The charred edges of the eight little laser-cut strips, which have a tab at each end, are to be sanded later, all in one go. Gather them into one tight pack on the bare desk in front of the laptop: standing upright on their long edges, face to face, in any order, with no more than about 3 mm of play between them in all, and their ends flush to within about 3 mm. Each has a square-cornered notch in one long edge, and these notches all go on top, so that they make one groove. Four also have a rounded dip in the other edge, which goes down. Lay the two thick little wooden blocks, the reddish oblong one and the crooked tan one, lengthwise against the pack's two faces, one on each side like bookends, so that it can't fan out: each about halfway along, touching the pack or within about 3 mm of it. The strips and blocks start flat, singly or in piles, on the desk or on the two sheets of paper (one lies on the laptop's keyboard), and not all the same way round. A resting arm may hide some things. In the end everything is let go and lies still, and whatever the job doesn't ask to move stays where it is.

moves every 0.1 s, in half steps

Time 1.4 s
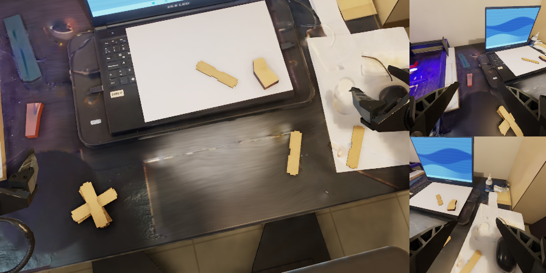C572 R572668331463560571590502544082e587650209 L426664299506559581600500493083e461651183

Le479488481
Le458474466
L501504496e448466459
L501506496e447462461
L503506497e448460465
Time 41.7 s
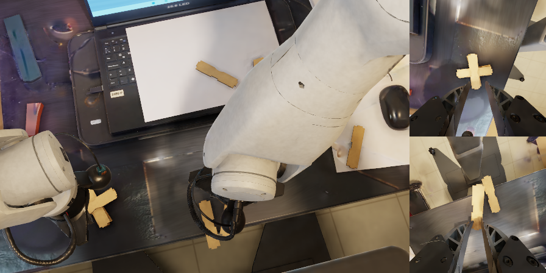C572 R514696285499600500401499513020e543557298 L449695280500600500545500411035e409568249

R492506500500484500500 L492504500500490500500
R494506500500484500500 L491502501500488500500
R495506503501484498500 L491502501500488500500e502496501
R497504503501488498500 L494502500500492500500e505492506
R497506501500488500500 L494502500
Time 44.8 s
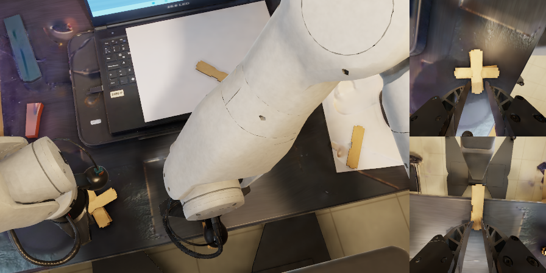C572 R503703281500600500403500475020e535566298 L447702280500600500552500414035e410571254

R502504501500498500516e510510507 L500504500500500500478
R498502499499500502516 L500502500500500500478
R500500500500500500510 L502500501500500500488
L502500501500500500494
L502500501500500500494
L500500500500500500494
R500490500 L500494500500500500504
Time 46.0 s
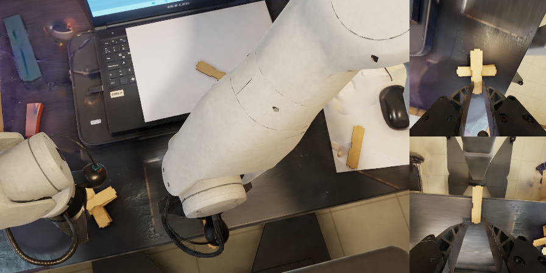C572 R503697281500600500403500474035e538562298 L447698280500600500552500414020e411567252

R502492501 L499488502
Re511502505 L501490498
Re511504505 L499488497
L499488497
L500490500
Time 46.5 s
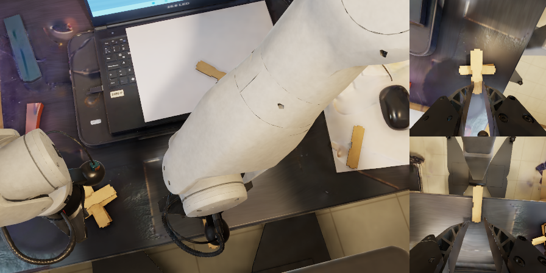C572 R503696281500600500403500474035e540562299 L447695281500600501552501414020e411565251

L501490498
L501490498
L501490498
L499494497
hold
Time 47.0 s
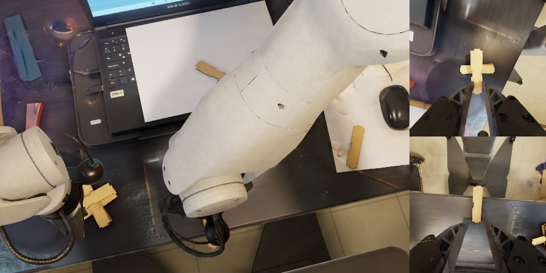C572 R503696281500600500403500474035e540562299 L447693281500600501552501414020e411564250

hold
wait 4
R501492509500502500500 L508500500500504500500
R502484520500506500500 L519498500500508500500
R503480524499508502500 L523498501500508500500
R501482525499508502500 L523498501500508500500
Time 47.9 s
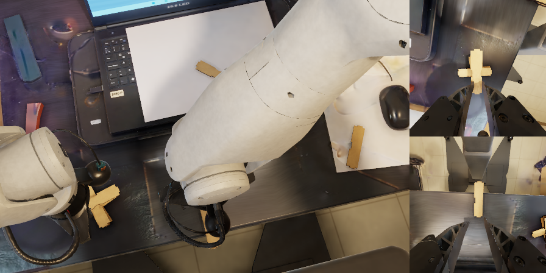C572 R503693284500600499402499478035e543560299 L450693280500600500548500412020e411564251

R503482524500508500500 L523498501500508500500
R504482526503508499500 L523498501500508500500
R502488520 L515500500500506500500
R500490519500506500500 L515500500500508500500
R503490524500510500500 L518500501500510500500
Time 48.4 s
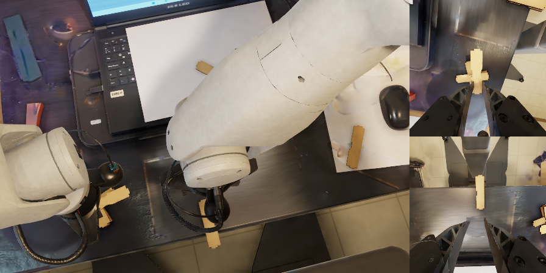C572 R504690289500600500401500484035e546557299 L454693281500600501542501409020e413563254

R503490530500512500500 L523498501500512500500
R505490531500512500500 L521498500500512500500
R505488533500512500500 L521500500500512500500
R505488531500512500500 L521500500500512500500e521494521
R506490529502510501500 L521500498498512499500e521492521
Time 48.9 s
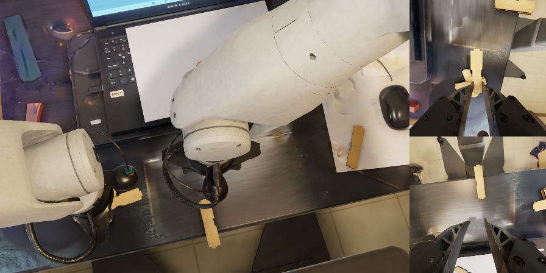C572 R505687295500600499400500493035e550556300 L459692281500600501534501406020e417563258

R506494529502510501500 L519498500500514500500
R507498531500514500500 L522498503500514500500
R506498533500514500500 L523500501500514500500
R505498531500512500500 L522500503500514500500
R506500529500514500500 L523500501500514500500
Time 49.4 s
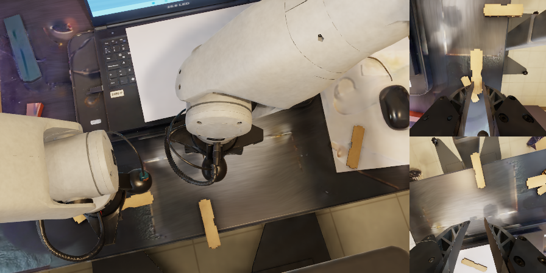C572 R506686303499600500400499504035e553556300 L464692281500600500521500402020e421562262

R506500529501514498500 L521500500500514500500
R508500530501514498500 L521500498500516500500
R505500531500514500500 L523500501500516500500
R507502531500516500500 L525500499500516500500
R505500531500516500500 L523502501500516500500
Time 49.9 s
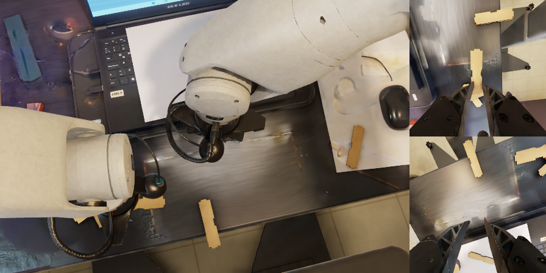C572 R507686310500600500401500516035e555557301 L468692281499600501510501400020e425561266

R507500531500514500500 L523502499499516497500
R507500531500516500500 L523500501498518499500
R508502530500518500500 L522500503500520500500
R505502531500518500500 L524500503502520501500
R505502531500518500500 L523502501500518500500
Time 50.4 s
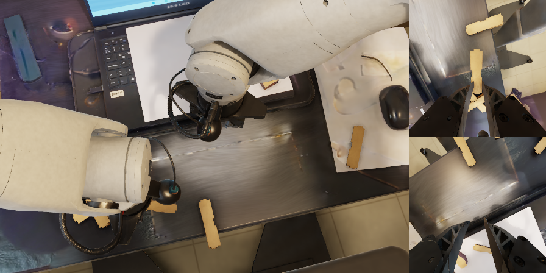C572 R508686317500600500405500530035e557559302 L473692281500600500493500400020e430560270

R504500522500512500500 L517502499500512500500
R506500523500514500500 L516502503500514500500
R506500527500520500500 L520502502500520500500
R507500531501522498500 L524502503500524500500
R505502525501516498500 L520502502500518500500
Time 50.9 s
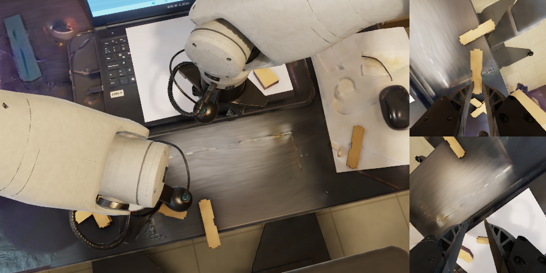C572 R509686323500600500410500544035e559561303 L478692281500600500477500403020e436560273

R504502526502518501500 L518504501500520500500
R506500529500524500500 L523504501501524498500
R507500531500526500500 L525504501500526500500
R505500531500526500500 L523506501500528500500
R504500528500528500500 L525508501500532500500e529504515
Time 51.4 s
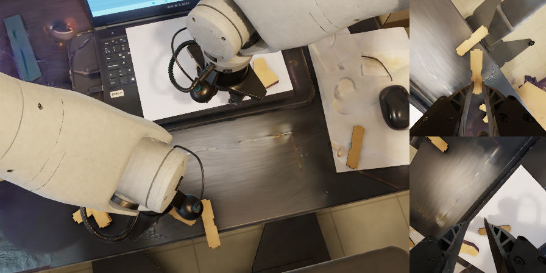C572 R511686331500600500423500564035e560563304 L484693281500600500454500411020e443559276

R501500525502524501500 L519506500500524500500
R501500523500524500500 L521506500500524500500
R502500521499526502500 L518508501500528500500
R502500521501522503500 L516506501500526500500
R500500519500522500500 L515506500500524500500
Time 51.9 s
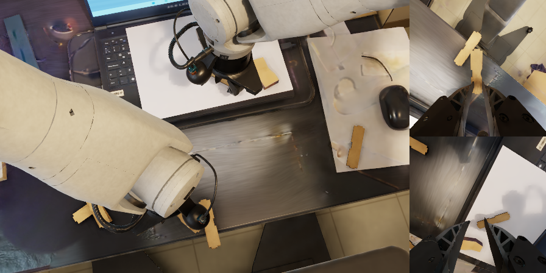C572 R512686336500600500439500579035e561566305 L488695281500600500435500424020e450559279

R500498519500524500500 L514508502500526500500
R500498519502522501500 L512506502500524500500
R500500513502512501500 L506504500500514500500
R499500510499514502500 L506504502500514500500
R500500513499520502500 L508504502500520500500
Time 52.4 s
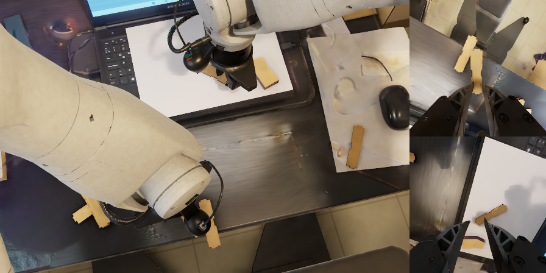C572 R512686339500600500453500588035e562567306 L491696281501600500422500437020e455559280

R500500515500520500500e490498499 L510504503501522503500
R498500512500516500500e488496498 L508504502501516503500
R504498516503514499500 L508504500500518500500
R504498514502518501500 L508504500500520500500
R503500511502520501500 L508506502500520500500
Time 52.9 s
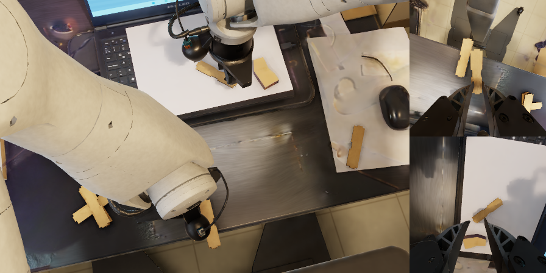C572 R513686342500600500468500595035e561568306 L492697281500600500412500452020e460559281

R498500512500518500500 L508504502500518500500
R498500512500514500500 L506504502500520500500
R498500512502514501500 L508504502500524500500
R499500510502514501500e490496499 L508506502500524500500
R500498508500510500500e488494498 L506504502500516500500
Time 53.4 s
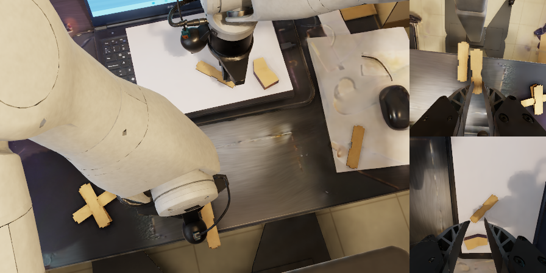C572 R513686343500600500481500598035e561569306 L494698281500600500405500469020e464559281

R503498509500534500500 L506504502502514501500
R501500504500564500500 L510504503502516501500
R499500502502558501500 L508504500500514500500
R496500499501564503500e510508503 L506502502500508500500
R497500497499584502500e506506502
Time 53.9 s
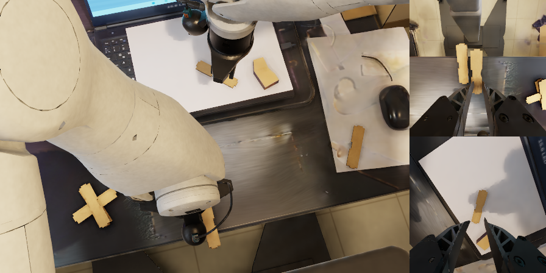C572 R513686344499600500536500593035e564572307 L495699281500600500402500479020e467559281

R504500501499552497500 Le491506501
R502500501499516497500 Le489506501
L504502501
hold
hold
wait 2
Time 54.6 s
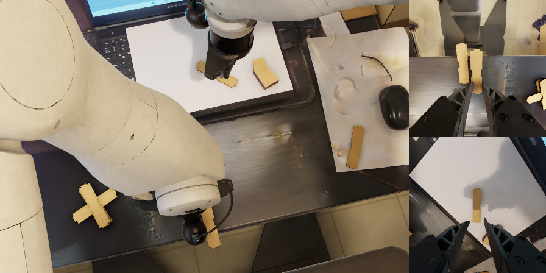C572 R513686344500600500550500587035e564572307 L495699281500600500402500479020e466560282

hold
R500512500502502501500 L511502497
R501524498 L520506496
R502524494 L521506494
R504522495e468488496 L519508491
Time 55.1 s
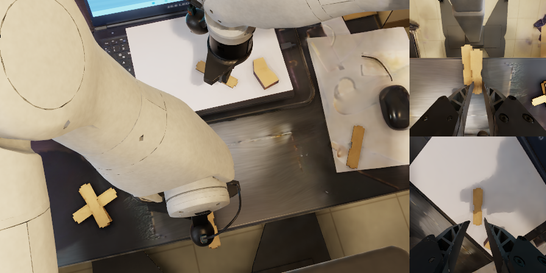C572 R512690343499600500551500586035e563574308 L499700281500600501402500479020e467561282

R503520499500502500500e460484494 L521508492
R510518503 L524508491
R508518502 L519508493498498499500e498516506
R504518499e474498496 L514506494e494516505
R504514501e468492494 L508506496
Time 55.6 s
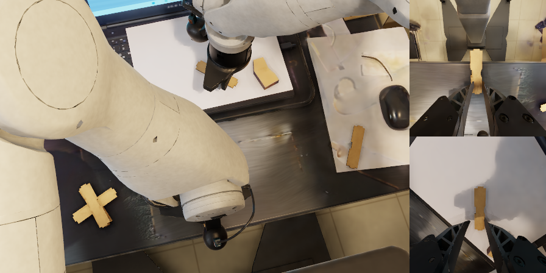C572 R512695343499600500551501586035e557573307 L503702280500600500402500478020e469564284

R506508506 L503506499
R505504504 L500506500
R502504501 L498506499
R503504499500502500478e485494495 L498504499500500500516
R502502501500500500478e485494495 L498502499500500500516
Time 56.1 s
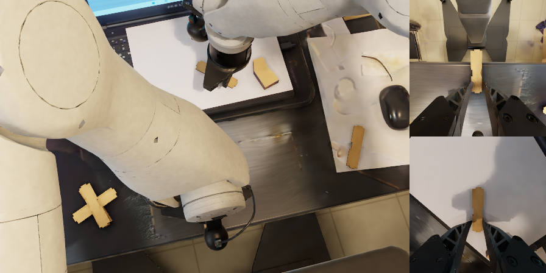C572 R512696343499600501552500586023e553572306 L503703280500600500402500478029e469565284

R504502499501498498488 L500502500500502500510
R506502500500500500494
R504502499498500499494
R504502499499500497494
R503502499501500498504
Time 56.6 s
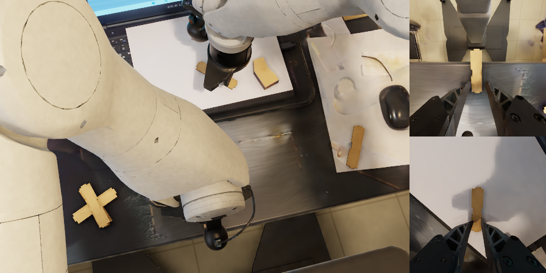C572 R513696343500600501551500586020e553571306 L503703280500600500402500479035e469565284

R503494499 L500490500
R503484499 L500478500
R500476500 L500470500
R497470503 L499468502
R496470501e489470488 L499468502
